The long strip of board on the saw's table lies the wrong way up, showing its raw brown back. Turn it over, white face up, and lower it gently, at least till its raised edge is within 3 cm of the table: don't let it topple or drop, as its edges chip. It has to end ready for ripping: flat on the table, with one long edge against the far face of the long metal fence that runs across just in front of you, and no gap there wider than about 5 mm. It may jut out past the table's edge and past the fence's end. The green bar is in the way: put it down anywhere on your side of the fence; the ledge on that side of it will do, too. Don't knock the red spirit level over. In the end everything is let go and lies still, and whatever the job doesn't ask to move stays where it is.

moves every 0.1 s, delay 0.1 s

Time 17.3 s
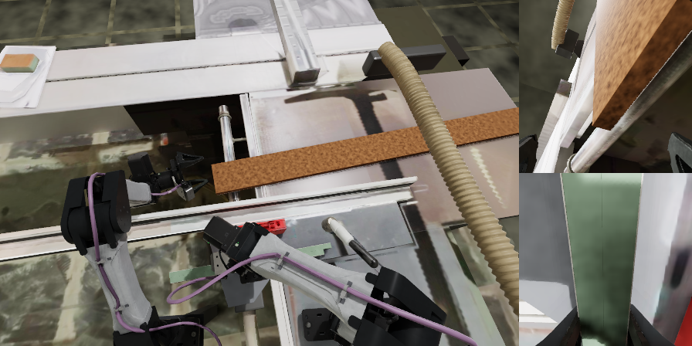C565 R498675265503600498483502599026 L457685339592513537507588453089

R498499503502502502490 L497490501504502499500
R498499502502502502490 L497489501505502499500
R498498502 L496489502505501499500
R499498502 L496489502506501499500
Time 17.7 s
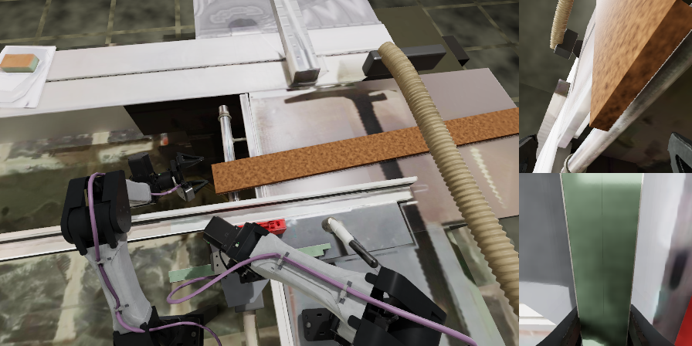C565 R498675265503600499484502599026 L457685338592513537507588452089

R499498502 L497489502506502499500
R499498501 L497490501505502499500
R499498501 L497491501504502499500
R499498501 L497491501504501499500
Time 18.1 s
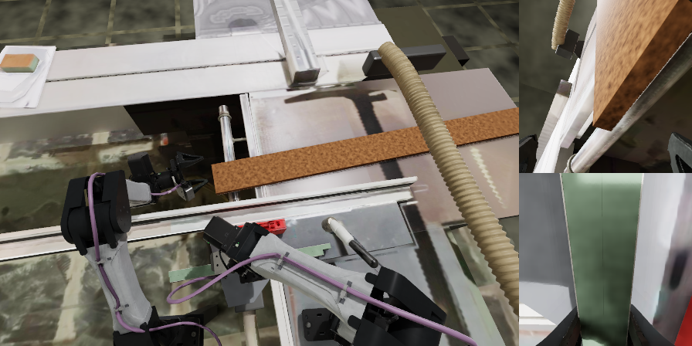C565 R498675265503600499484502599026 L457684339592513537507588453089

R499498501 L497491501505501499500
R499498501 L497490501505501499500
R499498501 L497491500504502499500
R499498502 L497492500504502499500
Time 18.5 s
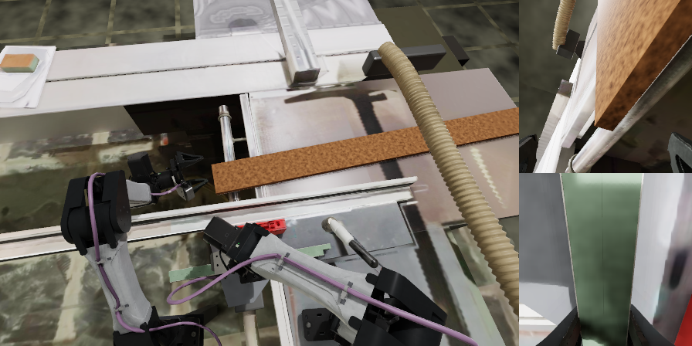C565 R498675265502600499484501599026 L457684339592512537507589454089

R499498501 L497492500504502499500
R499498501 L497491501505502500500
R498498501 L497491501505501500500
R498498501 L496490502505501500500
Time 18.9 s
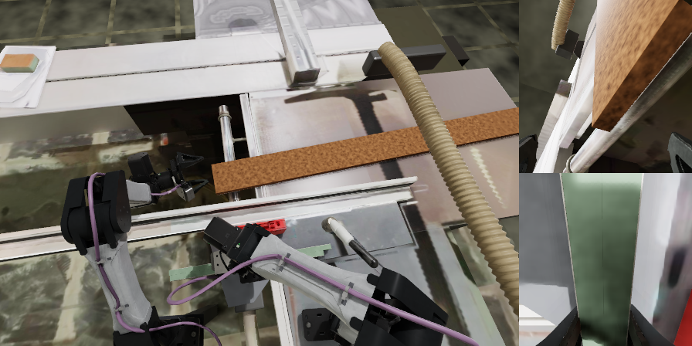C565 R498675265502600500485500599026 L457685338592512537507588453089

R498498501 L496490502505501500500
R499498501 L496490502505501500500
R498498501500499501523 L503491504505503499500
R498498501500499501523 L509493505505505499500
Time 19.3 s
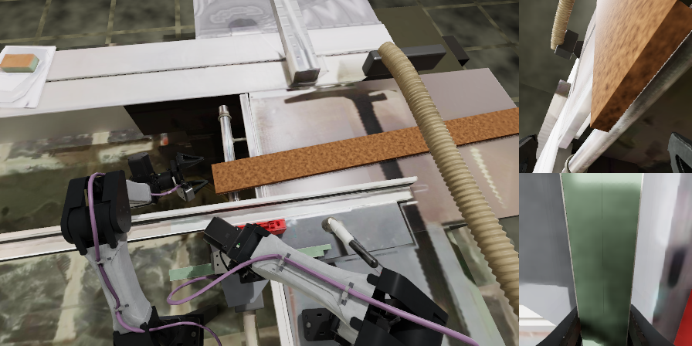C565 R498675265502600500485500599027 L457685338592513537507588453089

R499498501500499501520 L515493507505506499500
R499498500 L518493507505507499500
L522491507505508499500
L521490507505508499500
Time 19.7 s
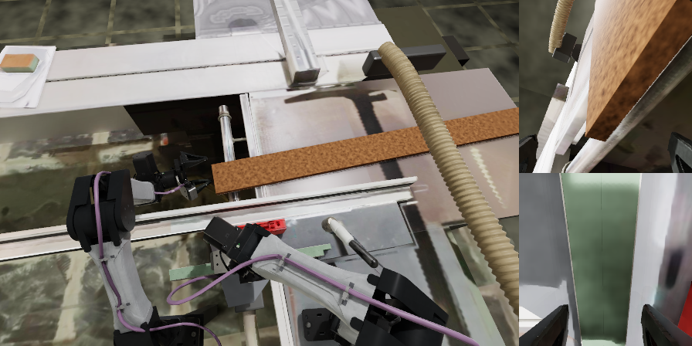C565 R497675265502600500485500599048 L461686339593512534505588453089

R500483500 L518490507505507499500
R500469500 L516490506504506499500
R500458500 L514491504504506499500
R501464499 L510491504503505499500
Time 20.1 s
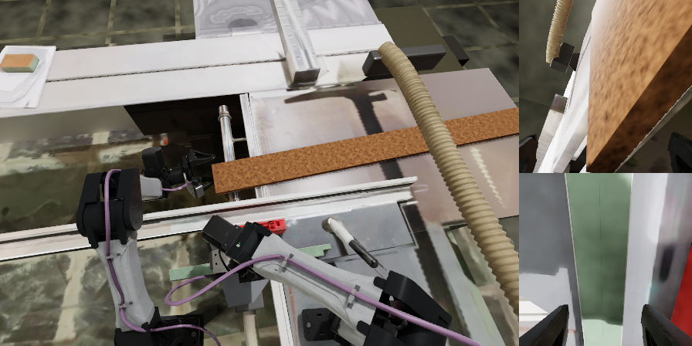C565 R496670266500600501485499599048 L466685341595512529503589454089

R506471496498499498500 L508491504503504499500
R509478495497499496500 L507491504504504499500
R507478495497499496500 L507491503504504499500
R505478497498499498500 L507491504505504499500
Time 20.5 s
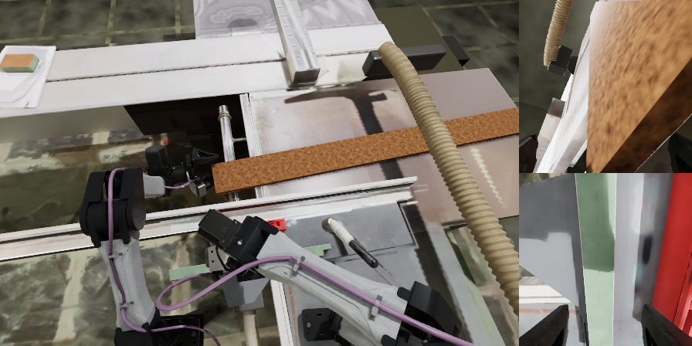C565 R496662266499600502485498599048 L469685341595513527502588453089

R505481497498499498500 L507491504505504499500
R505484497498499498500 L506491504505504499500
R504486497498499498500 L505491503505504499500
R503486498 L505490503505503499500
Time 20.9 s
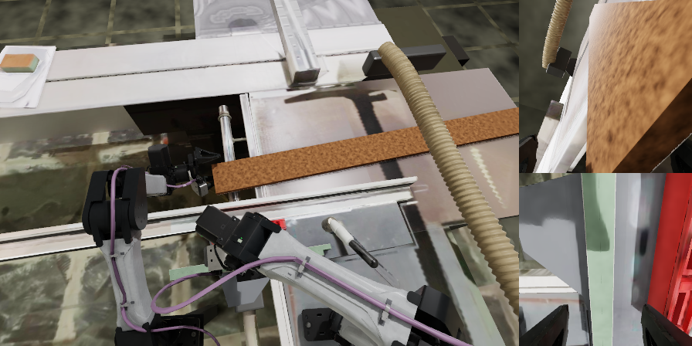C565 R496657266500600501485499599048 L470685342596513526501588452089

R503487498 L505490503505503499500
R503487498 L505490503505504499500
R503490498 L505491503505503499500
R503492498 L504490503505503499500
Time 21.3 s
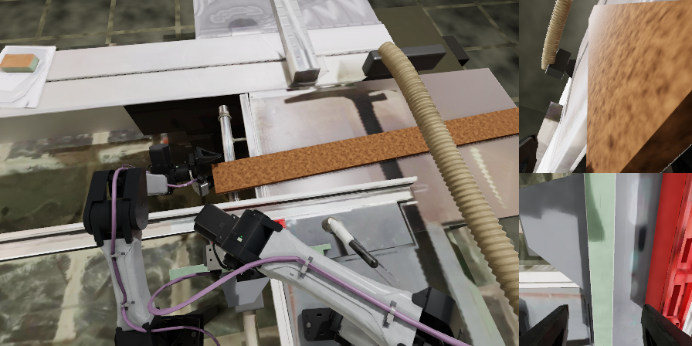C565 R496654266500600501485499599048 L471685342596513525501588452089

R502494498 L503491502505503499500
R502495499 L502491502505503499500
R501495499 L502491502505503499500
R501495499 L502491503505503499500
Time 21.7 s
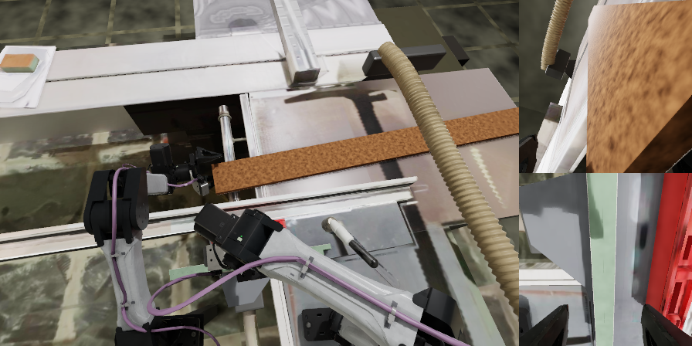C565 R497654266501600501485499599048 L471685342596513525501588452089

R501495499 L502490503506503499500
R501495499 L502490503506502499500
R501495499 L502490503505502498500
R500496499 L502490503505502498500
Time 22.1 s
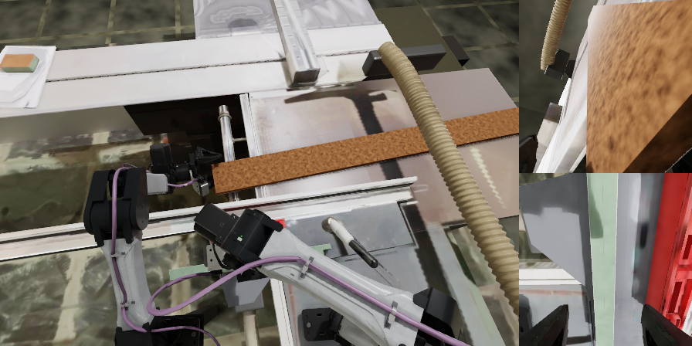C565 R497653265501600501485500599048 L471685342596513525500588453089

R500497499 L502492501504503499500
L503493500504503499500
L503493500504503499500
L502491502505503499500
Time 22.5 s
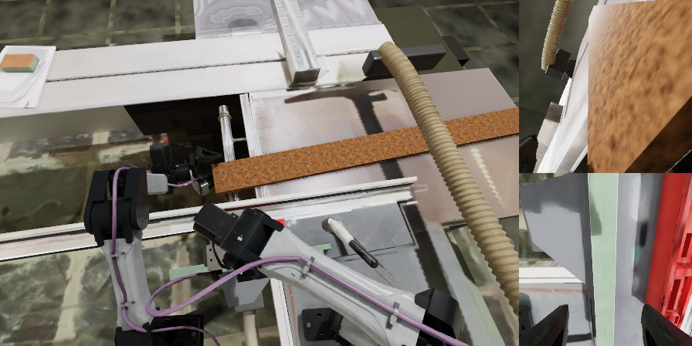C565 R497652265502600501485500599048 L471685342596513525501588452089

L502491502505503499500
L502491502505503499460
L502490503505502499460
L502489503506502499460
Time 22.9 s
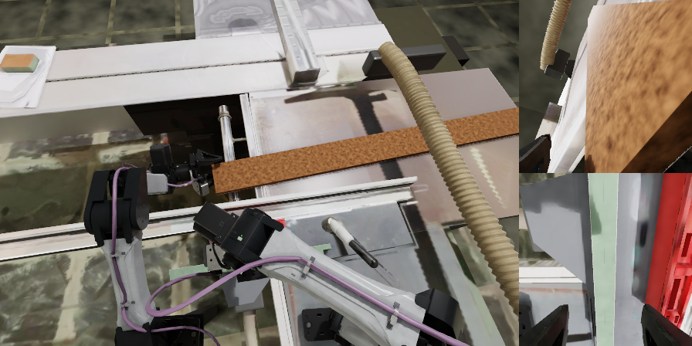C565 R497652265501600500485500599048 L471686342596513525500588452060

L502487503506503498460
L503484503507504498460
L503484501500503497469
L503489498495503496478
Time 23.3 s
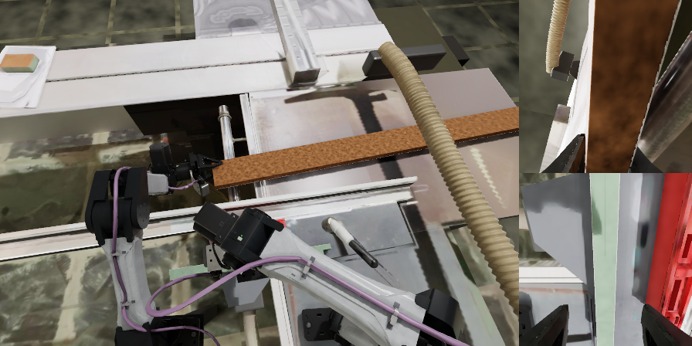C565 R497652265501600500485500599048 L471685343596512526498592462022

L504490496493503496480
L504490496494503496480
L504490496494503496480
R509497512501506502500 L503489496485502494490
R517494524503511504500 L503488496477501491490
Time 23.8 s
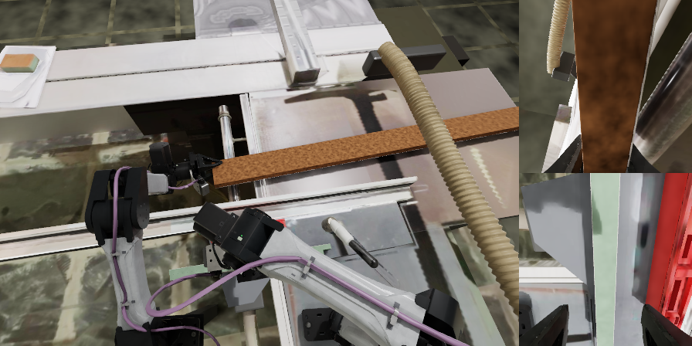C565 R497652265501600500485500599048 L471685343596512526498593462021

R524492534505516506500 L503487496470500489490
R526492536506517506500 L503487495466500488490
R525495535505516505500 L503487496464500488490
R525497536505516505500 L502488496463499488490
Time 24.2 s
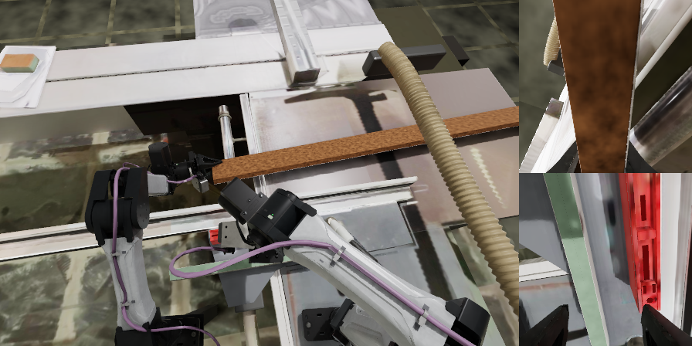C565 R504648275495600504502496600048 L471684343596511526505584446019

R524498537505516505500 L501488497463499488490
R523497537506516506500 L501489497463499488490
R521497537506515507500 L501489498464500488490
R520496539506515507500 L500489499465500488490
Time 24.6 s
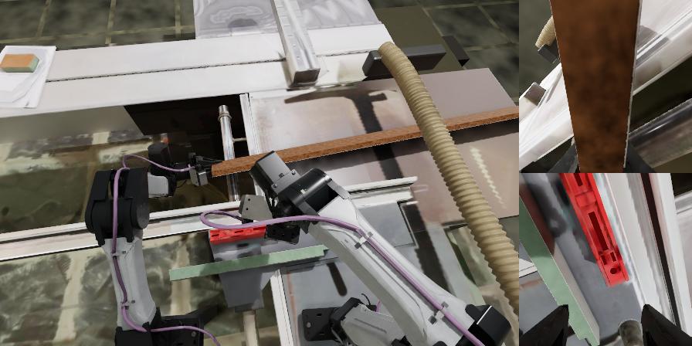C565 R514646286493599510522492597048 L471684343596510526514563423018

R519496541507515508500 L500489500466500488490
R518496543507515508500 L500489499468500489490
R516498546507515508500 L500490499469501489490
R516500547507515507500 L500490499471501489490
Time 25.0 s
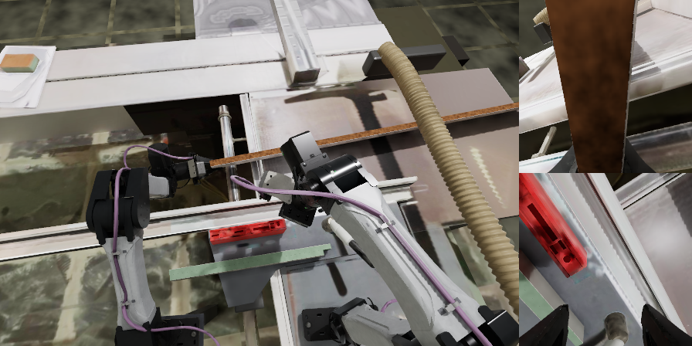C565 R522645297489598516540490591048 L471684343596509526521533408017

R515502548506515507500 L500490499472501489490
R516503548506515507500 L500490499473501489490
R516502549507516507500 L500489500475501490490
R517503550507517507500 L499488501477501491490
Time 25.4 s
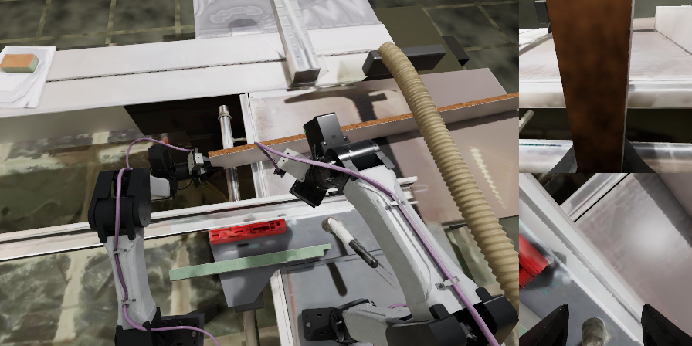C565 R529644309486596523553488584048 L471684343597508524524499403017

R517502550507517508500 L499488502477501491490
R518502551507517508500 L499488502477501492490
R519502551507518508500 L498489503477500492490
R519502551507518508500 L498489503478500492490
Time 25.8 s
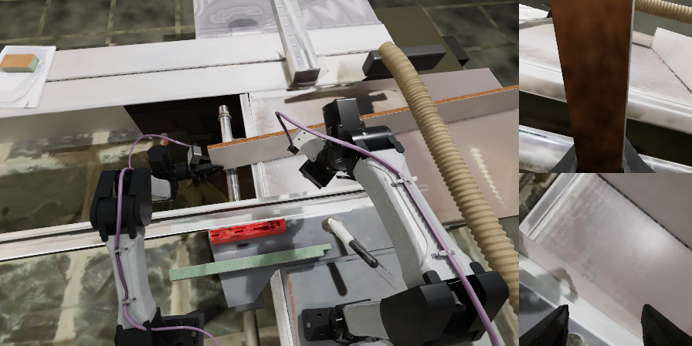C565 R535645322485594530567487573048 L471684342597506523524469408017

R519502551507518508500 L497490504478500492490
R520503551507518508500 L497490504480500493490
R520503551507518507500 L497491505481500494490
R520504550507519507500 L496491505481500494490
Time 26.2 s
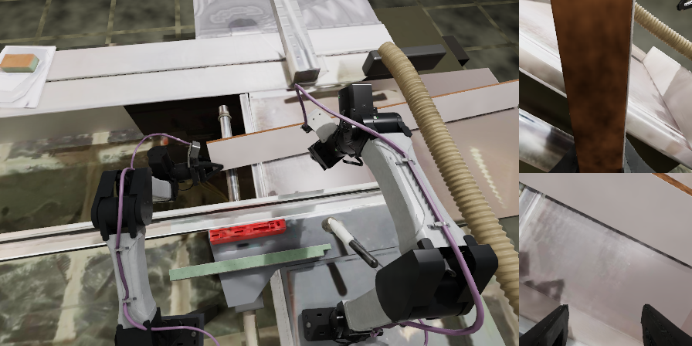C565 R542645335485592536579488561048 L471684342597505522521440422017

R519505549507518507500 L496492505482499494490
R520507549507518507500 L496493506482499494490
R519509548507517507500 L495493507483499495490
R519511548506516507500 L495494507484499495490
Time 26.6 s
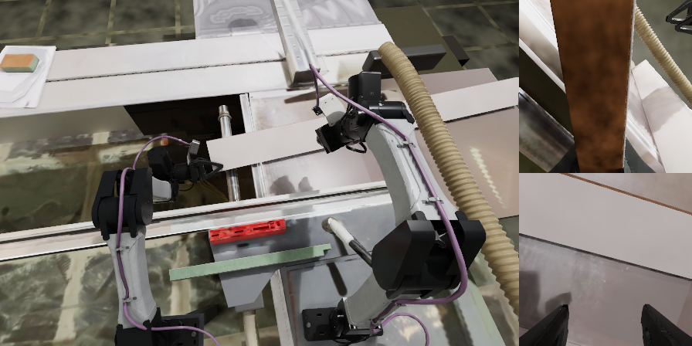C565 R548646347487590543588490547048 L471684342598504521515418444017

R517513546506515507500 L495495507484498495490
R516514545506515506500 L495496507484498496490
R515516543506514506500 L495497507485498496490
R515517542506513505500 L495499507486498496490
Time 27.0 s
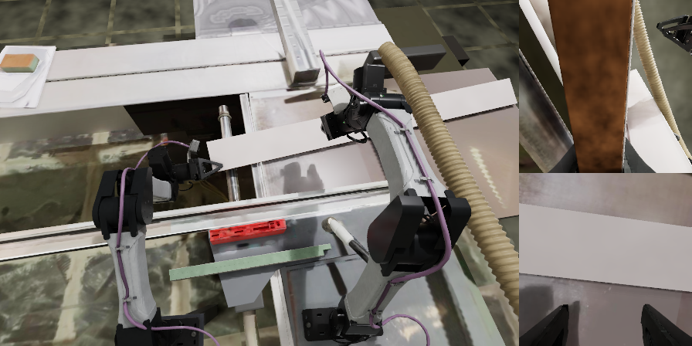C565 R553649359489588547593493535048 L471685341598503520509405471017

R515518541506513505500 L495500506487497496490
R515519540506512504500 L495500506488497497490
R515520539505512504500 L495499507492497498490
R514520538505511503500 L495499507495497499490
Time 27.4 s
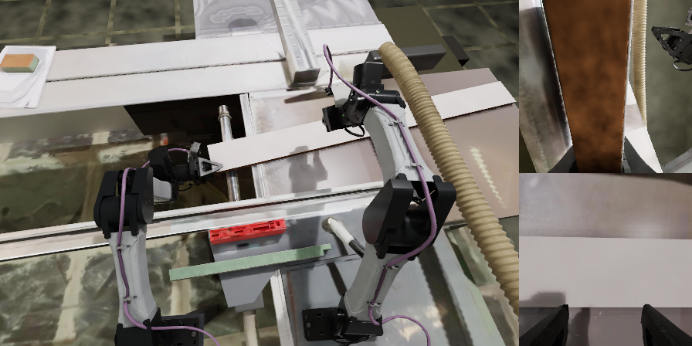C565 R556654368490586550596496526048 L471686341598503520503400498018

R514521536505511503500 L495498508502497500519
R514523534505510502500 L495498508502497500519
R515523534505510502500 L494498508502496500516
R515523534505510502500 L492494509505497501500
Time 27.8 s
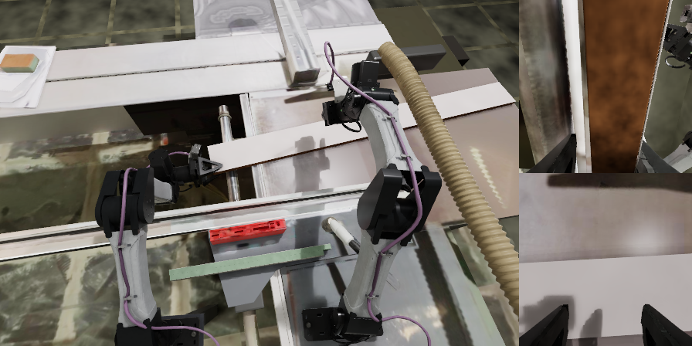C565 R558659376491585552598499520048 L471688340598503520501400506035

R514522532505510502500 L482490511508495502500
R514521529504510501500 L474490513508493502500
R512519525504509501500 L469490514508492502500
R511515520503507501500 L472490513507492502500
